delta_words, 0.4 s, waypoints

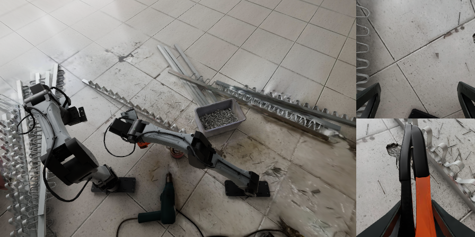R -209 820 425, -15 77 63, 92 -12 36, 38. L -469 718 393, -10 97 22, 91 0 41, 98. Camera 911, 0 87 50, 100 0 0

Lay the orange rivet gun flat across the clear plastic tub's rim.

R right 4 up 45 away 4 tipaway 2 tipleft 4 close 38 L right 0 cw 1 open 1
